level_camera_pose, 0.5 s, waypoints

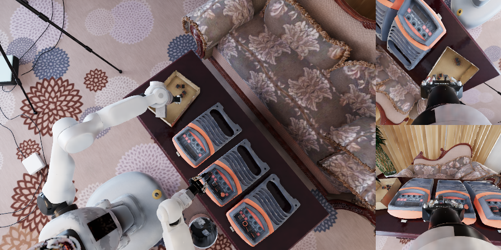R 104 1313 19, 60 60 53, 66 0 -75, 19. L -55 1325 392, 24 95 20, -97 23 10, 31. Camera 1447, 0 98 20, 100 0 0
R526828255560560553566500425019 L486831348524595520403523510031

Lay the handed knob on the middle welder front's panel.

R530840252560562552565500424006 L482841369530587539420500560033
